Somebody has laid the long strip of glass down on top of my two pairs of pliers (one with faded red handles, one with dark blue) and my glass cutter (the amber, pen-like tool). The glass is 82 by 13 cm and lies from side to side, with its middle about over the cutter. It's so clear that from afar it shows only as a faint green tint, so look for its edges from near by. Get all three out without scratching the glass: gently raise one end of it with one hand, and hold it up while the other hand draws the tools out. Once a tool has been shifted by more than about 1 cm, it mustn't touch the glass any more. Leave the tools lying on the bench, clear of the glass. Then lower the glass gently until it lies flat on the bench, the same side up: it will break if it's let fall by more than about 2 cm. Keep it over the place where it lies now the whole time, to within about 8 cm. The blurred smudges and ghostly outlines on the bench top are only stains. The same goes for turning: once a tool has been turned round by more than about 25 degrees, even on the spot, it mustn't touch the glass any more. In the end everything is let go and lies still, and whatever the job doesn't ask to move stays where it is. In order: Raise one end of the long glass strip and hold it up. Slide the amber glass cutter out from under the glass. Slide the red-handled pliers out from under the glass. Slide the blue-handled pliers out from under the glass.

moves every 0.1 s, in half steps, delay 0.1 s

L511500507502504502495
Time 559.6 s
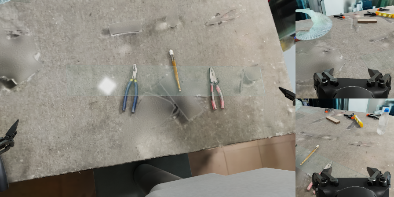C575 R648666307454559567584503555091e638644180 L429664273518559579598499478089e475642153

R500502500 L522500511501510504495
R502502502500500502500e527474481 L527502514501512506500e481480483
Re536464475 L527500516503514507500e478474481
R503510495496500501500 L530504513501514506500
R501508496 L527502514501512506500
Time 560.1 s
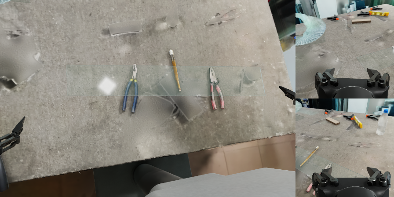C575 R648666308454558567584504554091e641641178 L434664276522559578595504470085e473639151

R502506500497500503495e530470484 L527502514503512507495
R503506503497502503495e539462482 L527502514503512507495e485486493
R505512497494500501500 L527502516501510506500e481484492
R500510498495500503500 L529504515501512506500
R502506502497500503500 L529504515501512506500
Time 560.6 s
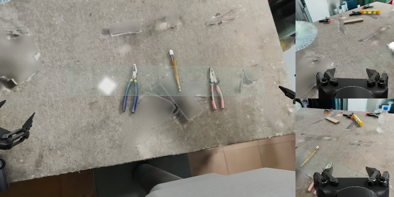C575 R649668308453559566584507553086e647635175 L440665279526559576592509461081e470637151

R502506502497502505500e526474494 L527502514501510506500
R501504504e530468493 L527500516503510505500
R504512499495500503500 L527500516503510505495
R504510501495500505500 L525502516503510507495
R503508503495502505500 L527502516503512507500
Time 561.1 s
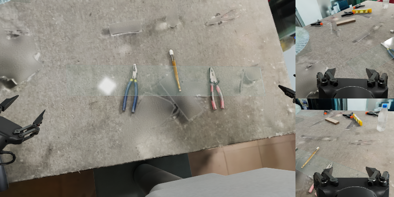C575 R649669309451558565584512552086e651632175 L447666283530560574588514454078e468637151

R503506505497502505500e522482503 L527502516501510504500
R503506505497500505500e524478501 L527502516501510504500
R504512501495500503500 L529502517503510505500
R503510503495502505500 L527502516503510507500
R503506503 L522500513501508504500
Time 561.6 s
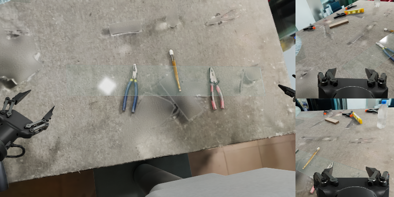C575 R650671309450558564584518551086e655629176 L453668286533561572583518447076e465637153

R503506505497500503491e522480501 L522500513501508504495
R503506505497502505491e526474502 L525504516503510505495
R506512501495502505493 L529502517503510505500
R504512501495502505500 L527504516501510504500
R503512503494502507500 L527502516501510504500
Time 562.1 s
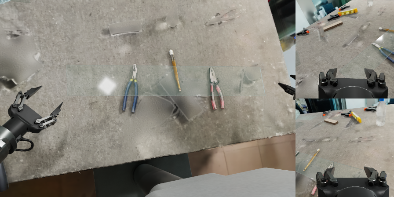C575 R650672310448558563584523548078e658626176 L459669289536561570578522441072e463637155

R503508505496500507500e525478508 L527502516503510505500
R503508507497500505500e530472505 L527504516503510505500
R506514501495502503500 L527504516503510505500
R503512503495502505494 L527502516503510507494
R505510503494502507494e523480509 L527504516501510506494
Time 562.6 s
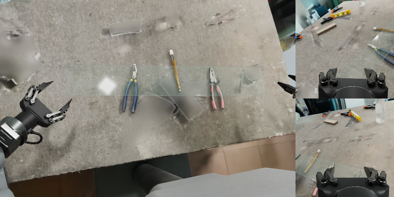C575 R651675311446557562584529546077e662623178 L466670293539562568572526435071e460637158

R505508505496502507495e529472509 L527502516501510504500
R506514501495502505500 L527504516501508504500
R506514501495502505500 L527506514503508505500
R505512505495502505500 L527504514503510505500
R505510507494502507500e527472514 L527504516501510504500
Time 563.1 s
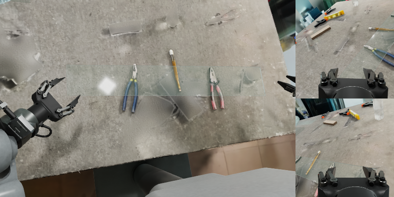C575 R652677312444556561583535543072e666620180 L472672296542563566565530430066e456638161

R503508507496500507500e532464513 L525504516501508504500
R504512499 L518504510502506502500
R504512499495500503500 L518504510502506502500
R503510503495502505500 L521506515501508504500
R505510505494502507500e524470514 L525506516501510504500
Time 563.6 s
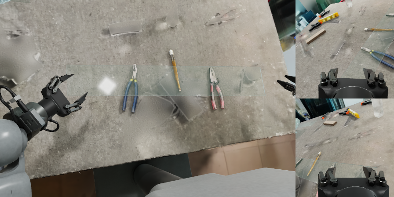C575 R653679313442555560581541542072e670615182 L478673299544564563559532426066e454639165

R503508505496502507500e529464515 L523506516503508505500
R504514499 L516504510501506504500
R504512499495502503494 L518504510501506504495
R505510503495502505494 L522506513501508504495
R505510505494502507500e522474519 L527506514501510504500
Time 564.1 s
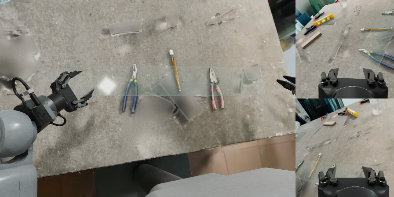C575 R653681314440554559580546539069e674611185 L483674302545565561553535423064e451639169

R503508507496502507500e526468520 L525506516501510504500
R504514499 L516504510502506502500
R504514499495500503494 L516506510502506502495
R505510503495502505494 L520508513501508504495
R505510505495502505500e518478520 L523508516501508504500
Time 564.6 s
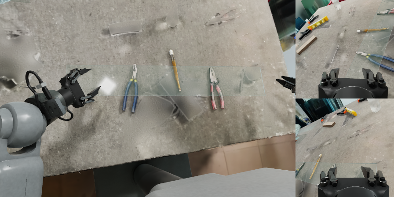C575 R654683314438553558578551536064e678607188 L488676305548566559547537420060e449640174

R503510507497502505500e521474523 L525508516501508504500
R506516501495500505500 L526508514501508504500
R506514501494502507500 L526506514501510504500
R505510505494502507500 L524508514501510504500
R503510507495502505500e515484524 L523508516503508507500
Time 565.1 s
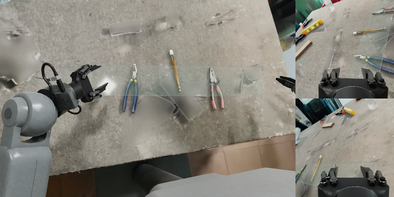C575 R655685315436552557576557532061e681604193 L495678309549567556539540417058e448642180

R503506505e516478522 L518506510501506504500
R504512501495500503494 L520504511502506502495
R506512501495500505494 L522508513501508504495
R505512503496502507500 L527510514501510504500
R503510507496502507500 L527508514501510504500
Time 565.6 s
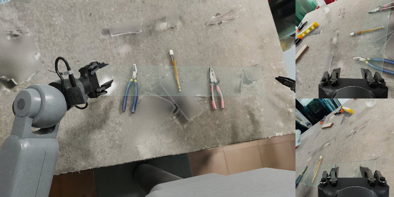C575 R656687316435551556573561529056e683602197 L500680312550568553532543415054e447643186

R503512505495502505500e513486525 L526508514501510504500
R505508507497502505500e514480528 L527508514501510504500
R505514503495500505500 L527510514501508504500
R506514501495500505500 L528510512502508502500
R503506505 L517506508500506500500
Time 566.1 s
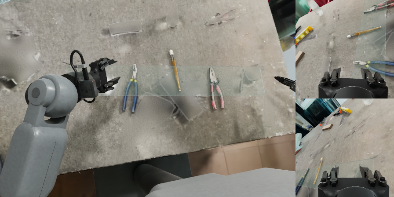C575 R656690317433549556570566526056e685601202 L505682315551570551524545414053e447645192

R503506505497502503495 L516506510500506502494
R503508505497502505495 L522506513501508504494
R503510505496502507500e509488525 L528508512501510504500
R503510505496502507500e510486529 L526510512501510504500
R504514501495500505500 L527510514501510504500
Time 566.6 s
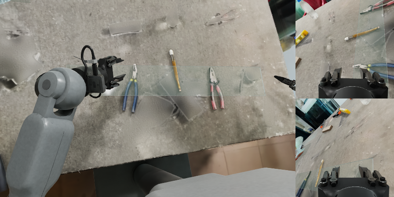C575 R657691318432547556567570523052e686601205 L510684317552571548517546413048e448647198

R505512503495502505500 L527510514501510504500
R505508507495502505500 L527508514501510504500
R503506507 L522508511501508504500
R505508507497502503495 L522508513501510504495
R503508505497502505495e504494526 L524510514501510504495
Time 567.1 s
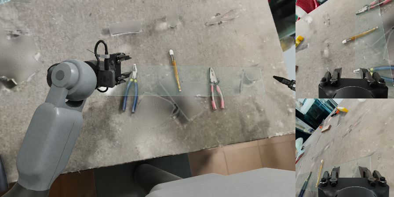C575 R658694319430546555565574519051e687601210 L517686321552573544507548412047e450648206

R503510505496502507500e506494528 L526510514501510504500
R505512503497500505500 L528510512501510504500
R507510506497500505500 L527510514501510506500
R505508507497502505500 L527510514501510506500
R504508509497502505500 L526510514503512505500
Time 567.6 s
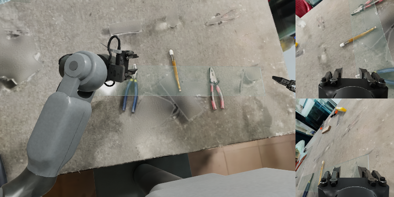C575 R658697319429544554561578516047e687601214 L522689324552575541498548413044e452649212

R503504505e502494517 L517508508502508502500
R503506505497502503500e504494519 L516508510499506504495
R503508503 L522508513501510504495
R503510505497502503500 L527508514503512505500
R505508505497502505500 L524512514501510506500
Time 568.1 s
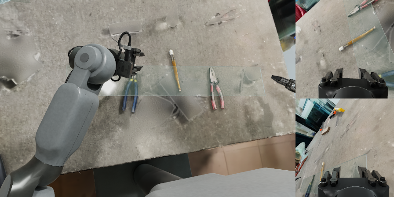C575 R659699321428543554558580513047e687602218 L528691327553576537488550414040e455650219

R503510505497502505500 L526512512501512506500
R505510505497502505500 L526510514501512506500
R503508505 L520510511501508504500
R503508505497502503493 L522508511501510504495
R501508504497502505493 L522512511501512506495e501492533
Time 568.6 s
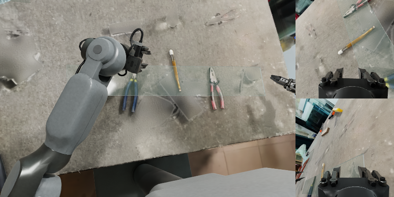C575 R660701321427542554555583510047e686606220 L533693330552579533478550416039e458650227

R503508505497502505495 L525510516503512507500e502490537
R505510505 L523512516503512507500
R503508505499502504500 L526512514503512507500
R501508504497502505500e487528501 L524510512501512506500
R501510504497502505500e487530501 L522512511501514506500
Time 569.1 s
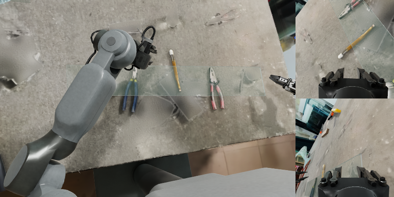C575 R660703322426541553552585507041e685610222 L539696333551581529467550420035e460648234

R504506509 L522512513503514507500
R505508507499502504500 L524514514502514509500
R503508505497502505500 L526514514500514508500
R501508504 L524512514501514506500
R502508502497502503500 L520514513502516509500e506482538
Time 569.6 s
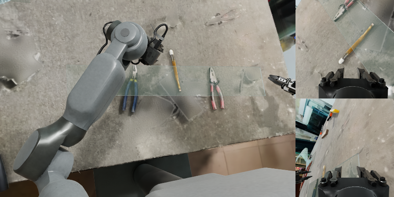C575 R661705323425539554549587505041e682615223 L545699336549584524454548425035e464647242

R502508502e487524503 L522514513502516509500e505478540
R502508502499500504500e487526503 L524510514502516509500
R502504509 L520512511502516509500
R503506505499502504500 L514510509503512507500
R502504502498502502495 L510510509503512507500
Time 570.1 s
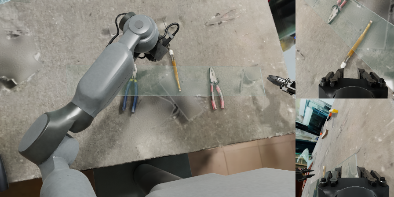C575 R661707323424537553546589504041e680619224 L550702339546587519441546434035e467643251

R500504502498502502495 L513510507502514509500e503478531
R500504502 L515508507500512508500e502476535
L512506509501512506500
R500504500 L511508507501512504500
R500504500e492516500 L509506506503510505500
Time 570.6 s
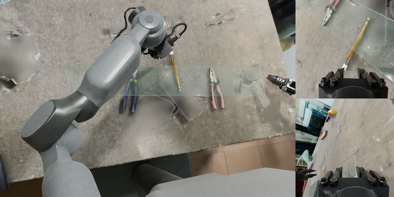C575 R661708323424537554546589502037e680620225 L553704341542589516431543441035e469639257

Re490516500 L509506506503510507500
R501498504 L511504505501512506500e504478526
R502500502500500502500 L509504506501512506500e502476527
L505504507503510507500
L507506504503510507500
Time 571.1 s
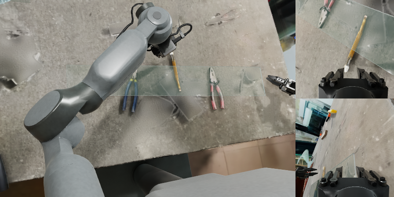C575 R661708323424537554545589502037e679622225 L554706342539591513424540449035e470636262

R500502502 L509506504503512507500
L505504505501508504500
L503504505501512506500e503478523
L503506503502518509500e505472530
L507504506504522511500
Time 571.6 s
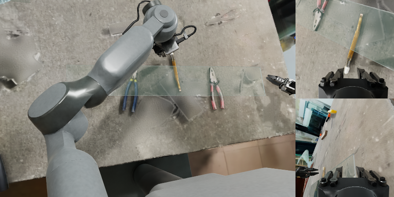C575 R661709324424537554545589502037e678622226 L556707342535593511417536457035e473633266

L505506503502516509500
L503504505503522513500
L499504504504530517500e514462536
L503500503504520511500e508468528
L497500503503506505500
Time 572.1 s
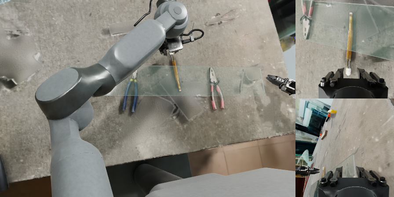C575 R661709324424537553545589502037e678622226 L557708343527596507407528476035e476627273

L496502499
hold
hold
hold
R500504498
R500508500
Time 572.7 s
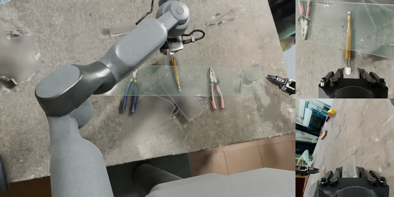C575 R661709324424537553545589502037e678622226 L557708343526596507406527478035e476626274

R500512500
R500510502
R500506502
R500506502
R500508500
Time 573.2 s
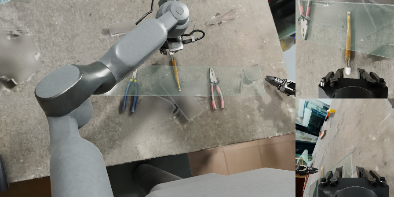C575 R661711324424537553545589502037e677624227 L556708343526596507406527478035e476626274

R500510500e487518503
R500510502e487520503
R501502506
R501502504
R502506502
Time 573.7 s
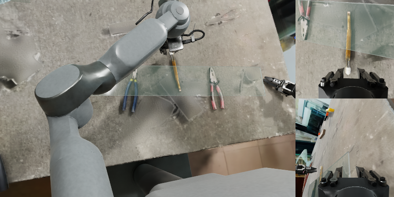C575 R661713323424537553545589502037e675627228 L556708343526596507406527478035e476626274

R502508502
R500510502
R500508500
R500512498
R500500500
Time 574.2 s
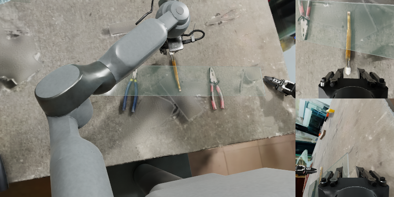C575 R661714324424536554544590502036e675628229 L556708343526596507406527478035e476626274

R500500500500500500500
R500498498
hold
hold
hold
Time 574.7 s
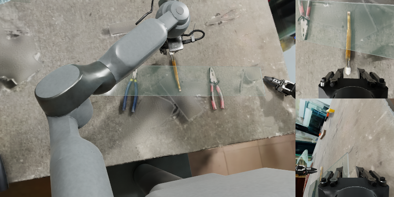C575 R661714324424536554544590502035e675628229 L556708343526596507406527478035e476625274

R492498500 L504502501
R484496498 L506506501
R474496496 L508506502
R470500495 L508506500e503478515
R472500496 L508506500498502500500e500474518
R476500497 L499504506
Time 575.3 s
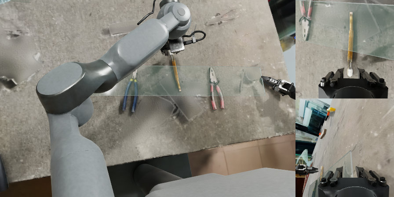C575 R657713324424536554545589502035e675627225 L558709343527596507407528478035e477624275

R478500497 L503506505
R482500498498500500494 L510506502
R490500498498500500494e508490494 L508508500e506486512
R498496500500500500488 L506510499e501482513
R500496498500500500488 L501508504
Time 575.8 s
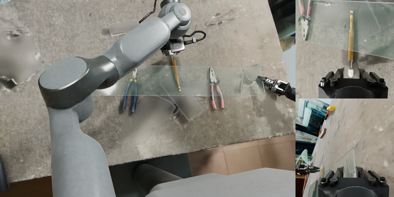C575 R653714323424537554545589501030e675627222 L559711344527596506406527478035e477622277

R502494500500500500488 L503506505502502500500
R502490502502500500488 L506506501
R499478506502500500489 L504508499
R497468505502500500491 L504510499e508490508
R495462503502498500492 L505510497e508486510
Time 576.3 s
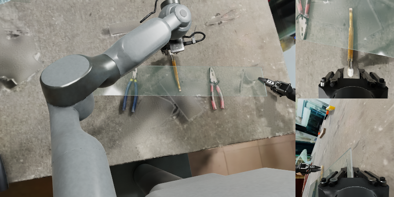C575 R654712323425538554545589501016e677625221 L559713344527596507406528479035e478620278

R496464501502498500495e522464495 L502506502
R498468502500498500495e523460499 L503504503
R497472497500498500504 L503502503
R496468499
R496464501e521458499
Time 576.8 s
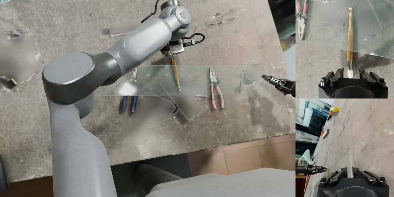C575 R653705323424537554545589501014e681618219 L560714344526596507406527479035e479619279

R495468503e523456507 Le504486509
R496472499 L504500499e504484509
R496472499
R495464503
R495468503e520450513
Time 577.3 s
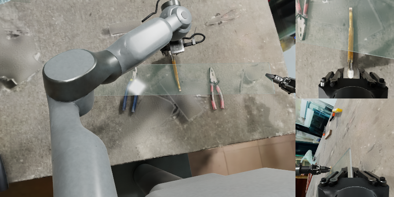C575 R653699323424537554545589501013e684610218 L560714344526596507406527479035e479617280

R495470503e520444519
R494476499498496498504
R494476499
R494474501
R493476503e512456521 Le501488506
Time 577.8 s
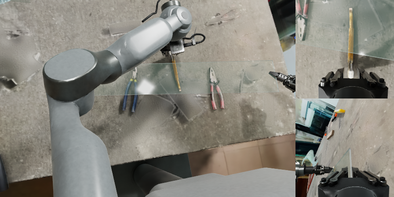C575 R652693323424537554545589501012e688601220 L560715344526596507406527479035e479617280

R495484503e512458527 Le500486508
R494488499
R494486499
R493482503
R495482505e507466524
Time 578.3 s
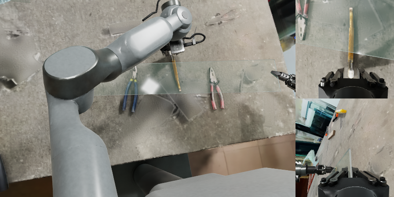C575 R652690323424538554545589501012e690593223 L560714344526596507406527479035e479616281

R495482505e506462528
R494486501
R494488499
R494488501
R493486503e502476517
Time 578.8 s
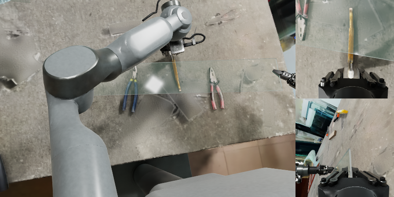C575 R651687323424538554545589501012e691588226 L560715344526596507406527479035e479615281

R493484505e502474517
R493484503
R492486500 Le503490507
R494486501 Le503490507
R494486501e502490500
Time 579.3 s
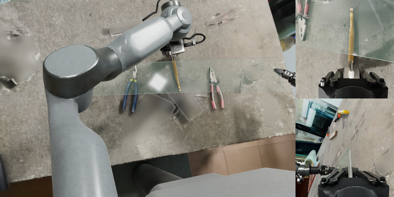C575 R651685323424538553545589501011e691585227 L560714344527596507406528479035e479615281

R495490503e501490506
R495492505
R495492505
R495494503
R495494503
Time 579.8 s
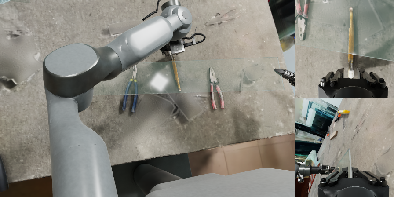C575 R651684323424538553545589501011e691584227 L560715344526596507406527479035e479614282

R495494503
R495494503
R497496503
hold
hold
R500498502500500500504
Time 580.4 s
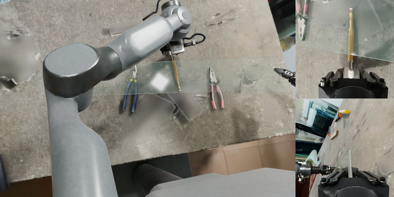C575 R650684323424537553545589501011e691584227 L560715344526596507406527479035e479614282

hold
hold
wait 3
L502502500
L502508500500500500495
L502514500500500500495
